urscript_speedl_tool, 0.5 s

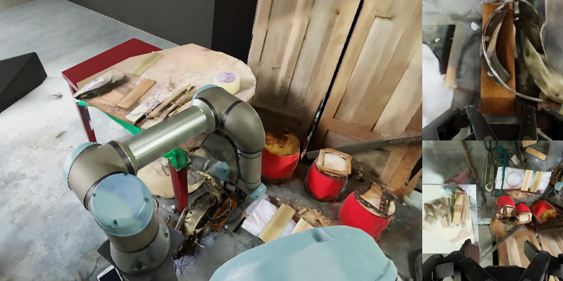R 601 279 178, 28 87 40, -81 -1 59, 88. L 111 1233 742, -13 97 -19, -83 0 55, 59. Camera 1243, 0 73 69, 100 0 0

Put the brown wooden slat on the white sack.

speedl(in_tool([0.000, 0.000, 0.000, 0.00, 0.00, 0.00]), a=5) # right
rq_move(0) # right
speedl(in_tool([-0.009, -0.031, -0.013, 0.02, 0.00, -0.09]), a=5) # left
rq_move(201) # left
